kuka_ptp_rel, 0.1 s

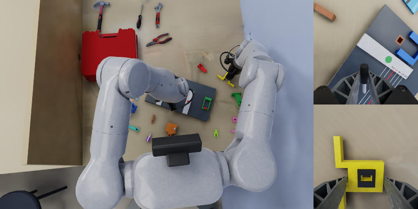R joints 2 -67 -95 -47 107 12 44, 470 -415 18, 0 -1 -100, 72 -69 1, 48. L joints -23 -105 56 -95 56 -33 -7, 351 -47 69, 15 3 -99, 97 19 15, 11. Camera 22 50 1057, 30 -3 -95, -10 -99 0

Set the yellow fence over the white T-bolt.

R: GRIP(4.5)
L: PTP_REL {A1 0.90, A2 -0.82, A3 -0.18, A4 0.65, A5 -0.78, A6 0.01, A7 -0.77}
L: GRIP(0.0)
